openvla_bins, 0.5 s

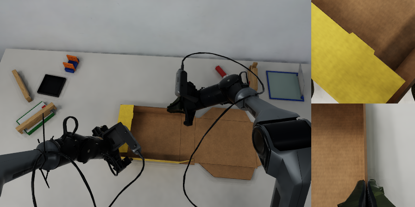R 53 18 862, -71 26 66, 9 -89 45, 2. L -110 139 806, 32 18 93, 58 74 -34, 91. Camera 821, 0 -46 -89

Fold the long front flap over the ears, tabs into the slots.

128 128 128 128 128 128 0 131 117 118 81 154 90 247
